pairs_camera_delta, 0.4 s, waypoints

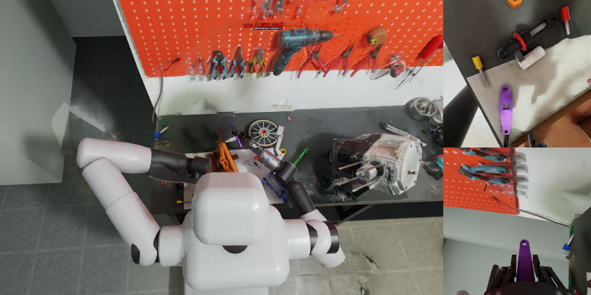R 55 -62 1104, -77 -61 16, -5 31 95, 25. L -52 183 1137, 14 46 88, 26 -87 41, 30. Camera 1152, 1 -47 -88

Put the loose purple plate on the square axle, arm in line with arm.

R: position x=+0 y=+0 z=+0 rotation rx=-0.1 ry=+0.0 rz=+0.1 grip=-25 | L: position x=+9 y=+27 z=-4 rotation rx=-0.1 ry=-5.8 rz=+6.2 grip=+1
